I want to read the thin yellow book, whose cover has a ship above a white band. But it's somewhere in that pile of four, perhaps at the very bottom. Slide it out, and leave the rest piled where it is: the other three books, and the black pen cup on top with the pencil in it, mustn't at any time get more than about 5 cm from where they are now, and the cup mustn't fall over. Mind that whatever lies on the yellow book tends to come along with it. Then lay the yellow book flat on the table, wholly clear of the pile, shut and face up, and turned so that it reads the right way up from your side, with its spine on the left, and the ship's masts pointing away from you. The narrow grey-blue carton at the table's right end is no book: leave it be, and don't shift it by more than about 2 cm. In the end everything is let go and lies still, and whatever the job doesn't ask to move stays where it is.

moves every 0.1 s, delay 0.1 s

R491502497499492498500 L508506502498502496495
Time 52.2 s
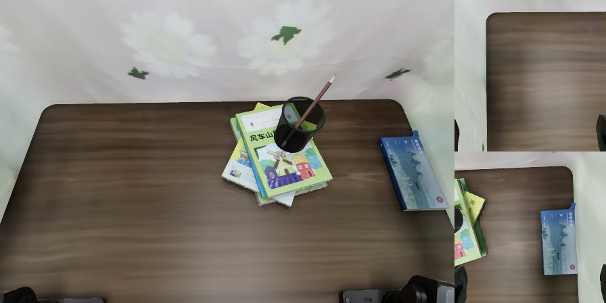C563 R591563313500589546600500500098 L408565306498590544600499505098

R483503493498484497500 L515511504495505491495
R475505490498478495500 L523518506493507487493
R469504488499475495500 L530520507493509484495
R465503486500473495500 L535520506494509483493
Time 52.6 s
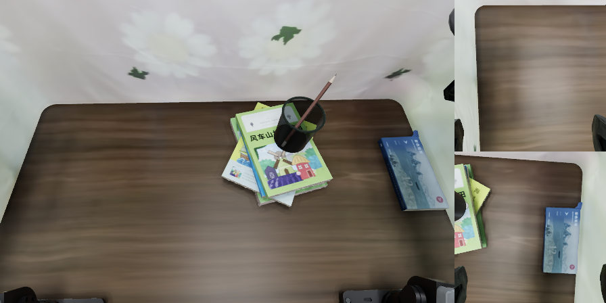C563 R587566312497590543599497514098 L410569307505592539600493503091

R465501484500473495500 L537520506494509483495
R463502484500473495500 L539521507494509482493
R463504485500473496500 L539522509494509482495
R463507484499474495500 L541522508494509482492
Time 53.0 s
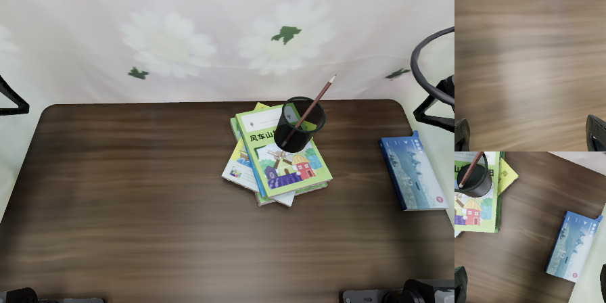C563 R575568308490592539591493541098 L419577309522593530598479496082

R463508484499474495500 L542522508494508482494
R462509484499475495500 L543522507493508482493
R464510485500476495500 L544523506493508481495
R464511487500476494500 L545524505493508481493
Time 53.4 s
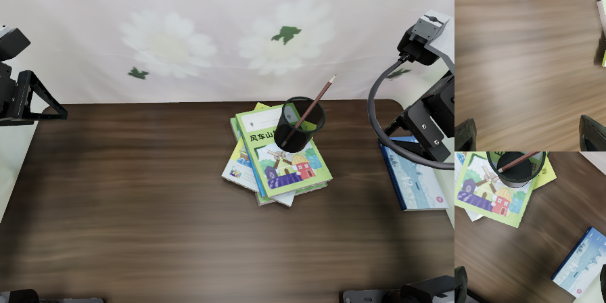C563 R561572303483594531574492566098 L430585312537590521593464490073

R464512490501476494500 L545523504493508481495
R477507495502484496500 L533513502495505485500
R477512496500484496500 L533513501494505485494
R473516497500482495500 L536515502494506485494
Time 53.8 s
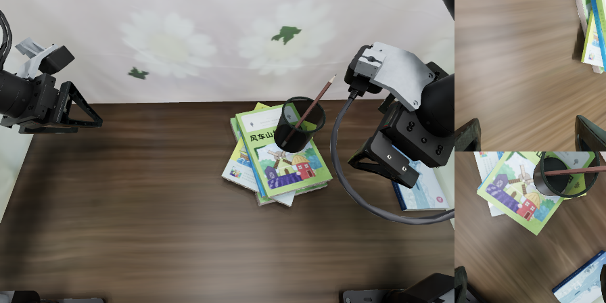C563 R550576299481595526556489582098 L441593314550586512586451487066

R477513497500485496500 L531513501495505487500
R476516497499484496500 L533516500493505486495
R473518497500481496500 L536516501494505485495
R478515498500484496500 L531513499494505487500
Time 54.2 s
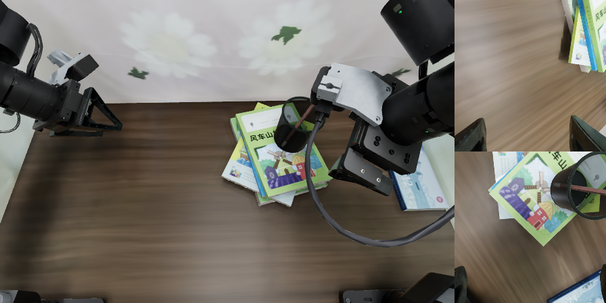C563 R542581298480596521541488591098 L449599315559581506580442485059

R477519497499483496500 L532515497492505486495
R474521499499480496500 L535515499494506484495
R479517498499484497500 L530511498494505487500
R480521498499482496500 L532513495492506486495
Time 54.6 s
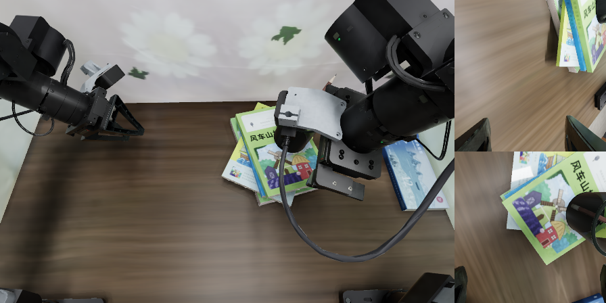C563 R534587297481597515523489597098 L458606316567574498573434484053

R477523498499480497500 L535513498493506484495
R473531499498475496500 L541518498492507482492
R474535498497474495500 L542520494490507481494
R477535498497473495500 L541517493490507481493
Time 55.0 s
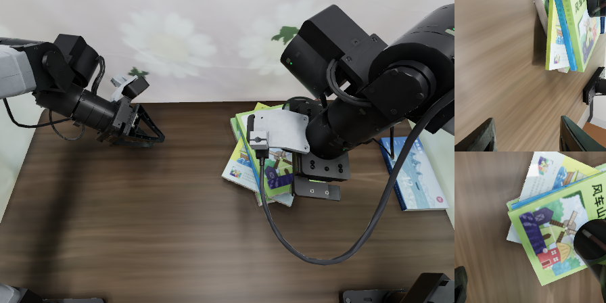C563 R527596297483598510503490599098 L467613316575566489564425484045

R480534498497472496500 L540515493490507481495
R483534499497471496500 L538513492491507482494
R486533499496472497500 L535511493493505484500
R489523498497479498500 L526503496495503487500
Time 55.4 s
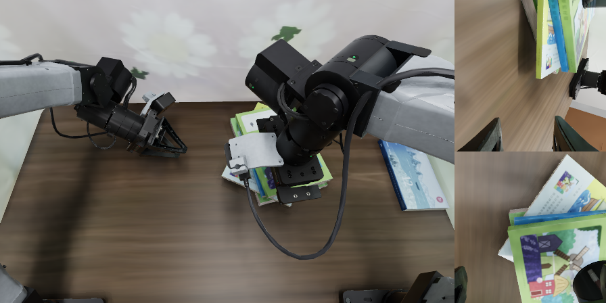C563 R522608298488599503477494597098 L478621315582554479552416486037

R491519497497480499500 L522501494495502491500
R492517498498481499500 L520503494496501493500
R492518498498482499500 L520505493496500495500
R493515497498486499500 L516505491494500496500
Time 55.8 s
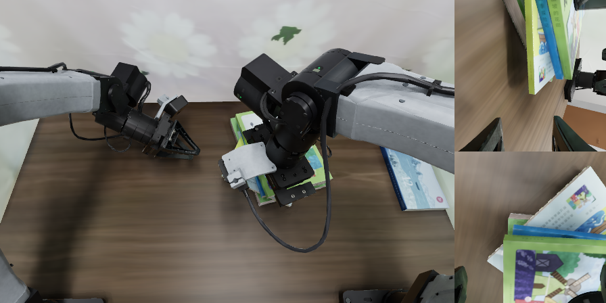C563 R520614299491600499459497591098 L484623315584549477546413484036

R494513497498487500500 L513504491494500497500
R495511498498488500500 L512503493495500497500
R496511498498488499500 L512504493495500497500
R496511498498489499500 L511504493495501497500
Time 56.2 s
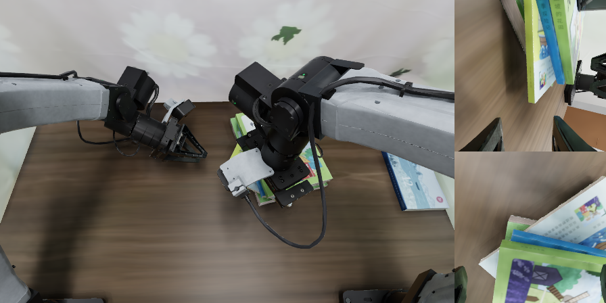C563 R520618299493600497449499586098 L488625314585548478546412485036

R495511499498489500500 L511505492495501497500
R495510499498490500500 L511505492496501497500
R495508499499492500500 L509502493496501497500
R495505499499495501500 L506501493495501497500
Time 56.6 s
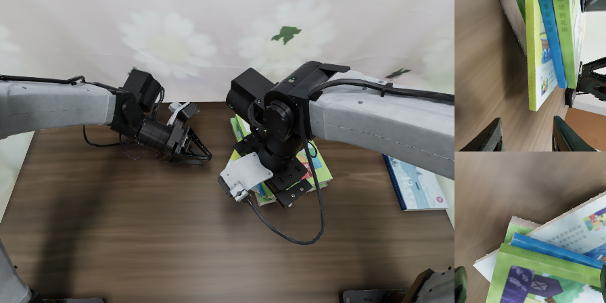C563 R520621299495600494441502581098 L490627313585548477546412485036

R495502499499497501500 L504500495496501497500
R496502498 L504499495497501497500
R496502498 L504499495497501497500
R496501498 L504499495497501497500
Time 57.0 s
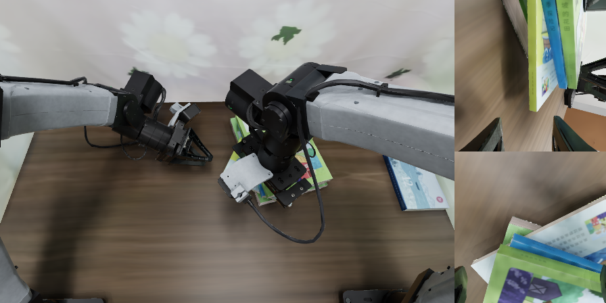C563 R520621299495600494440502580098 L490627313585548477546412487036

R496501498 L504499496498501497500
R496500499 L503499497
R497499500 L501499498
R497499501
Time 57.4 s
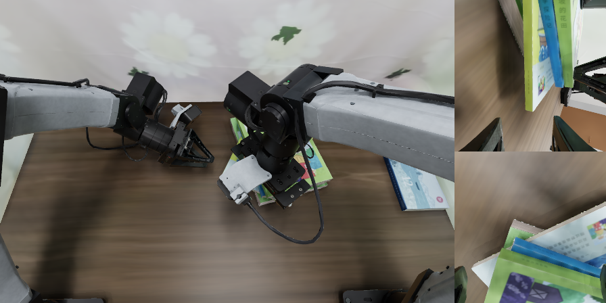C563 R519622298495600493439503579098 L491627312586545475544411488036

R498498501
R498498501
R498498502
R499498502
R499498502
R499498502
R499498502
R499499502
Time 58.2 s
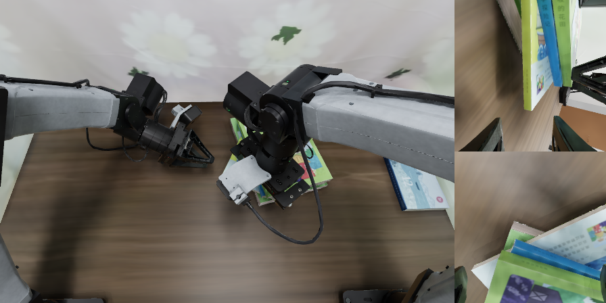C563 R519622298495600493439503579098 L491627312586545475543411489036

hold
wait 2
R501504503501500499500 L507501499
R502507505 L514503497
R504513507502500497500 L519506494
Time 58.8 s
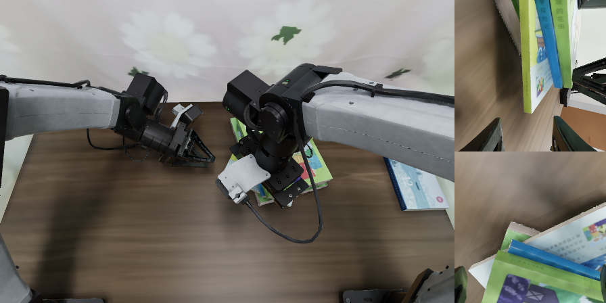C563 R518622299494600494439502579098 L492627312586544476542410486036

R507516507502500496500 L518508492497500502500
R509514504502500496500 L511507495496499503500
R511513501501500495500 L508509496496498503500
R513514499500500494500 L508510498497498503500
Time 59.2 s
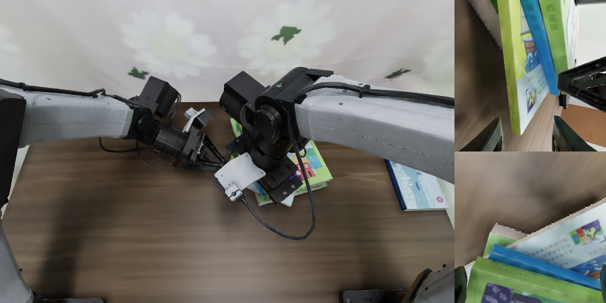C563 R517624301493600496438498578098 L498628310586543475541410485036

R514516498500501494500 L508511497497498503500
R513516497500501494500 L506509498497498503500
R513515497499501494500 L504508499497498503500
R513513498499501494500 L505508499498498503500
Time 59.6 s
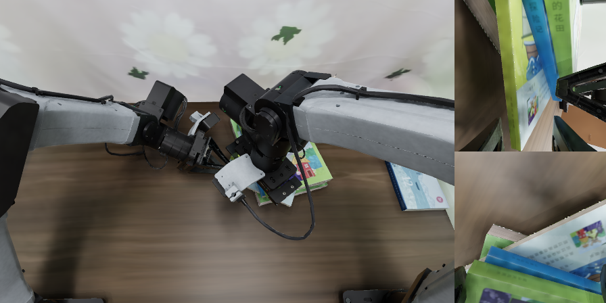C563 R517626301493600497438498578098 L501629309587543474541410486036

R513513498500501495500 L506509499499499503500
R512512498500501495500 L505509498498499503495
R512511497500501495500 L504508499499498503495
R512510498500501495500 L502506501499498503493
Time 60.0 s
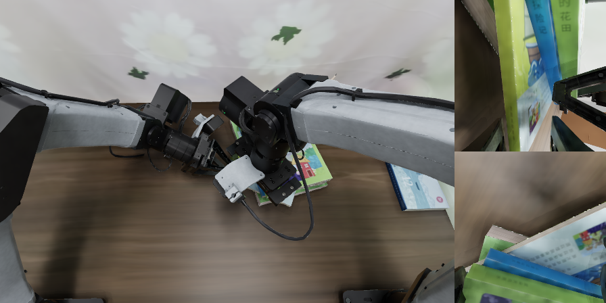C563 R517627301494600497438499578098 L503631308587543474541410487033

R512510498500501495500 L501505501499498503495
R512510498500501495500 L500504502499499503500
R512510498500501495500 L500504502500499503500
R510508498499500496500 L500504502
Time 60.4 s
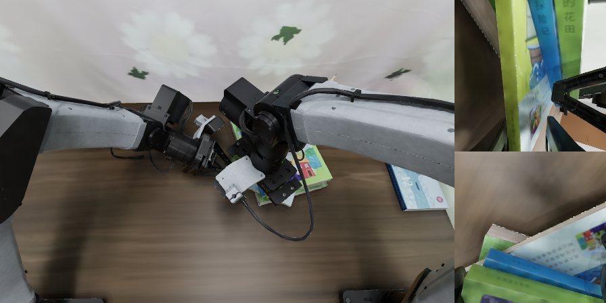C563 R518628301496600497438499578098 L504631308586543474541410488028

R507504498 L500503502
R504502498 L500502502500499502495
R502501499 L500501502500499501495
L500500502500499501490
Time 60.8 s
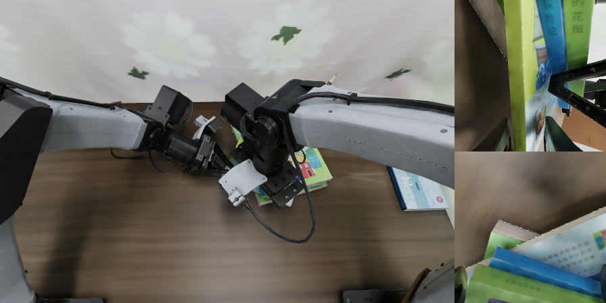C563 R520630301499600497438502578098 L504632308586545475543411488024

L500499501500500500490
L501499501500500500490
L501499501500500500492
L500499501500500500495
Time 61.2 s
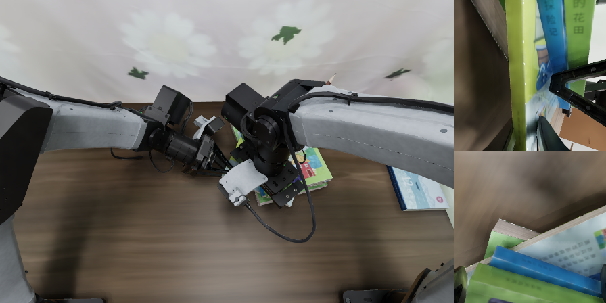C563 R520630301499600497438502578098 L504632308586545475543411488016

L500500502500500500495
L500500502501500500505
L500500502
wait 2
R500499500 L499500499499500500500
R500498501 L497501496
R501498502501501500500 L493501491497500500500
R503498504 L489501486496501500500
R504498505502501498500 L484501483496501500500
R506498506502502498500 L482501479496501500500
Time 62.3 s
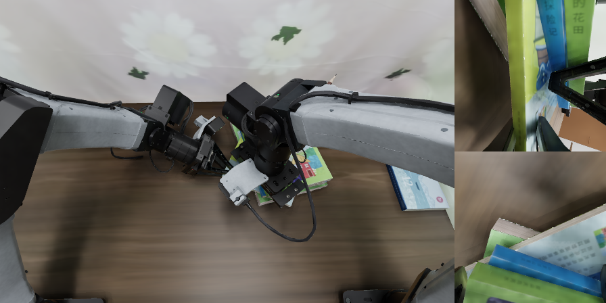C563 R520630301499600497438502578098 L504632308586545474543411488016

R506498507503502497500 L481501478497501500500
R507499507503502497500 L481501479497500500500
R508499509504503496500 L481501480497500500500
R509499509504503496500 L481500481
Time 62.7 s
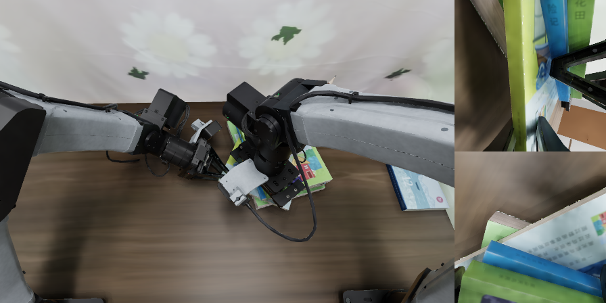C563 R520630301497600495437502578098 L502632305586544473543410489016

R510499510505503495500 L481500482
R510499510505503495500 L483500484
R510499510505503495500 L484500485
R510499510504504495500 L484500486
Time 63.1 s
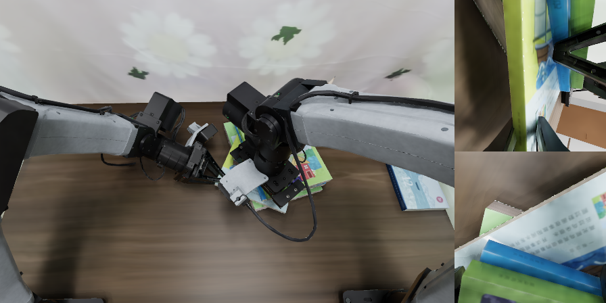C563 R520630301497600496437502578098 L500632303586544473542410489016

R510499509504504495500 L485500487
R509499509504503496500 L486500488
R507499508503503497500 L487500489
R505499505502502498500 L487500489
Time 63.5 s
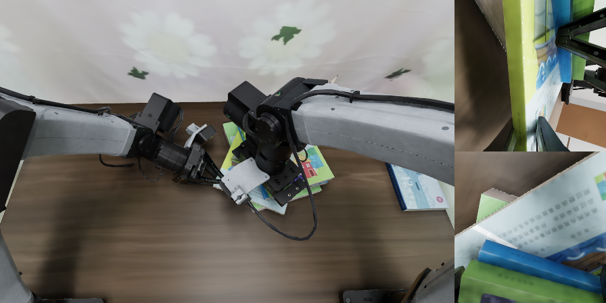C563 R521630302500600498438502578098 L499632302586543472542410489016

R502499503 L488500489
R501499501 L488500490
L488500490
L488500490
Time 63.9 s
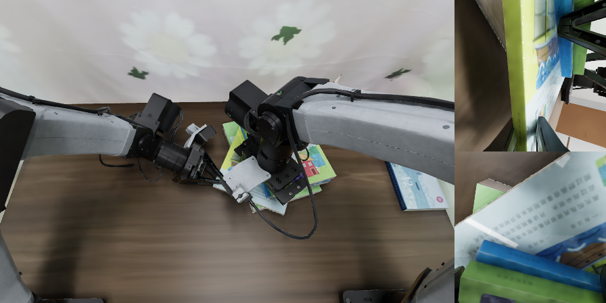C563 R522630303501600499439501579098 L499632302586543472542410490016

L488500490
L488500490
R502498497501494500500 L492499493501499501500
R504498494501488500500 L496499497502499501500
R508498494503481499500 L498499498503499501500
R510497493504475499500 L499499499503498501500
R511498492505472500500 L498500500503498501500
R510499492505470501500 L497499500502498502500
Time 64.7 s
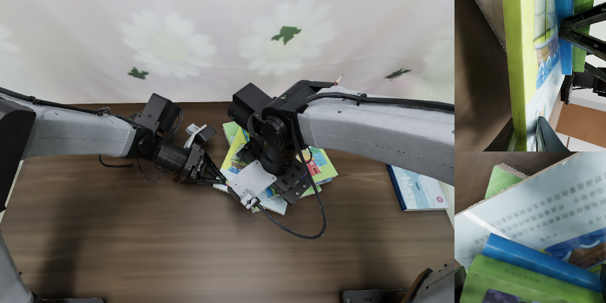C563 R525630303503600503429501571098 L499632302586543472542410490015

R508500492506473503500 L497499499502498502500
R505501493507477505500 L497499499502498502500
R502502494507483507500 L497499499502499502500
R500502495506487508500 L497499499502499502500
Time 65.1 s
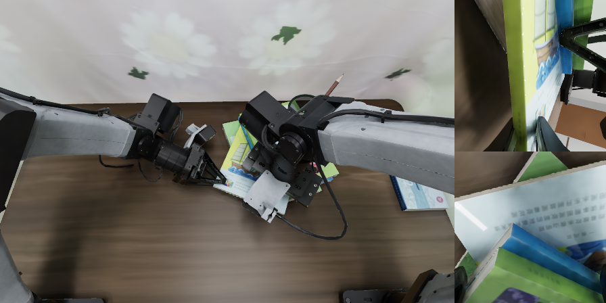C563 R528631302500599511417494555098 L499632302586543473542410490015

R500504493503490508500 L497499500502499502500
R499506492501492507500 L497499499502499501500
R499506491500493505500 L497499500
R499507489498494503500 L498500500
